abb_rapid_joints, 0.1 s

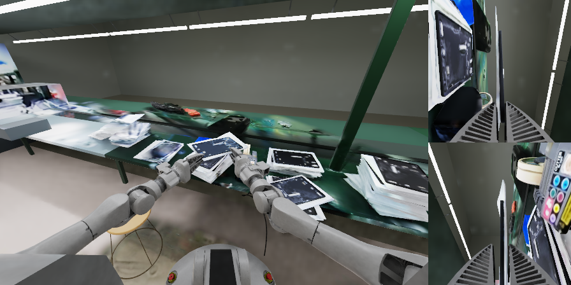R joints -67 -34 -49 -99 128 28 6, 461 -65 203, 96 28 1, 1 0 -100, 20. L joints 74 46 33 -93 -133 11 -11, 416 89 199, 81 -59 0, 0 0 100, 10. Base. Camera -243 25 614, 89 0 -45, 0 -100 -1
T_ROB_R: MoveAbsJ [-67.1,-34.0,-48.8,-98.9,127.6,28.4,5.7], vmax, fine, tool0;
T_ROB_R: g_MoveTo 20.5;
T_ROB_L: MoveAbsJ [73.5,45.8,32.5,-93.1,-133.1,11.1,-10.8], vmax, fine, tool0;
T_ROB_L: g_MoveTo 10.3;
Set_base [0.0,0.0,0.0];

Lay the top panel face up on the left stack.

T_ROB_R: MoveAbsJ [-67.4,-34.4,-48.8,-100.1,127.6,28.7,5.1], vmax, fine, tool0;
T_ROB_R: g_MoveTo 26.0;
T_ROB_L: MoveAbsJ [73.5,45.8,32.5,-93.1,-133.1,11.1,-10.9], vmax, fine, tool0;
T_ROB_L: g_MoveTo 0.0;
Set_base [-0.1,0.3,0.0];
